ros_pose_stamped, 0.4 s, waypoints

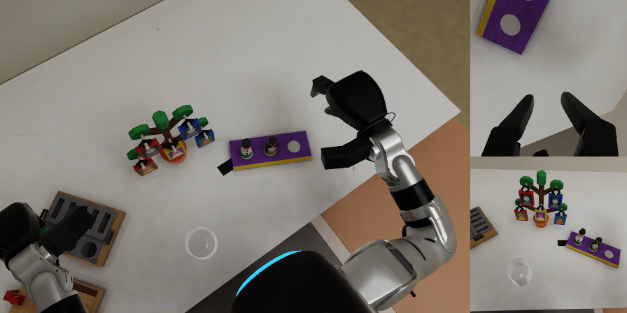R 307 -330 123, 45 -16 -88, 89 16 43, 37, tips -4 75 146, 1 128 143, -47 55 75. L 393 335 75, -8 15 -99, 100 -1 -8, 39, tips 12 78 135, 14 133 133, 55 59 66. Camera 116 21 765, 28 -17 -95, -54 -84 -1
right_pose: {position: {x: 0.3071, y: -0.3304, z: 0.1226}, orientation: {x: 0.642, y: 0.725, z: 0.093, w: 0.230}}
right_gripper: {position: 0.0371}
right_thumb: {thumb_x: -0.0043, thumb_y: 0.0747, thumb_z: 0.1463}
right_index: {index_x: 0.0008, index_y: 0.1276, index_z: 0.1434}
right_middle: {middle_x: -0.0471, middle_y: 0.0552, middle_z: 0.0747}
left_pose: {position: {x: 0.3927, y: 0.3352, z: 0.0746}, orientation: {x: -0.709, y: -0.700, z: -0.024, w: 0.082}}
left_gripper: {position: 0.0390}
left_thumb: {thumb_x: 0.0124, thumb_y: 0.0775, thumb_z: 0.1351}
left_index: {index_x: 0.0138, index_y: 0.1334, index_z: 0.1329}
left_middle: {middle_x: 0.0550, middle_y: 0.0595, middle_z: 0.0665}

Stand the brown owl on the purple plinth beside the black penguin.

right_pose: {position: {x: 0.3071, y: -0.3306, z: 0.1225}, orientation: {x: 0.643, y: 0.725, z: 0.093, w: 0.230}}
right_gripper: {position: 0.0445}
left_pose: {position: {x: 0.3917, y: 0.3361, z: 0.0694}, orientation: {x: -0.709, y: -0.700, z: -0.021, w: 0.084}}
left_gripper: {position: 0.0469}
left_thumb: {thumb_x: 0.0123, thumb_y: 0.0780, thumb_z: 0.1351}
left_index: {index_x: 0.0137, index_y: 0.1327, index_z: 0.1328}
left_middle: {middle_x: 0.0550, middle_y: 0.0595, middle_z: 0.0664}
